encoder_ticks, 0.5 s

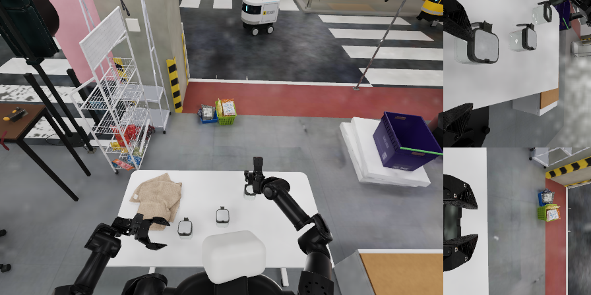R joints -60 -27 55 -73 -82 37 -43, 714 -155 157, 76 1 -65, 1 -100 0, 40. L joints 15 60 4 -96 28 -8 -79, 329 276 134, 2 -87 -50, -100 -2 0, 92. Camera -63 33 1251, 66 0 -75, 2 -100 2
1366,1739,2669,1214,1117,2467,1562,40,2215,2729,2094,952,2367,1963,1152,92

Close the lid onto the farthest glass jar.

1466,1665,2658,1046,1097,2426,1490,22,2215,2729,2094,952,2367,1963,1152,92
